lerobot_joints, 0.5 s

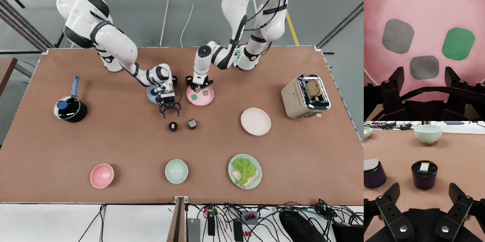R joints 22 44 34 -122 -133 110 148, 483 -56 46, 91 15 -38, 16 -99 0, 88. L joints -89 18 27 -142 -23 156 -72, 243 130 36, -2 -1 -100, 49 -87 0, 62. Camera 822 24 940, -33 -1 -94, 0 100 -1
{"right_j1.pos": 22.5, "right_j2.pos": 44.3, "right_j3.pos": 34.2, "right_j4.pos": -121.7, "right_j5.pos": -132.7, "right_j6.pos": 110.1, "right_j7.pos": 148.3, "right_grip.pos": 100, "left_j1.pos": -89.1, "left_j2.pos": 17.9, "left_j3.pos": 26.7, "left_j4.pos": -142.5, "left_j5.pos": -22.8, "left_j6.pos": 156.3, "left_j7.pos": -71.6, "left_grip.pos": 71}

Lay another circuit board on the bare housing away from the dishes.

{"right_j1.pos": 21.9, "right_j2.pos": 46.5, "right_j3.pos": 33.5, "right_j4.pos": -118.6, "right_j5.pos": -134.4, "right_j6.pos": 111.3, "right_j7.pos": 147.3, "right_grip.pos": 100, "left_j1.pos": -88.0, "left_j2.pos": 19.7, "left_j3.pos": 25.2, "left_j4.pos": -141.9, "left_j5.pos": -24.9, "left_j6.pos": 157.4, "left_j7.pos": -69.8, "left_grip.pos": 71}
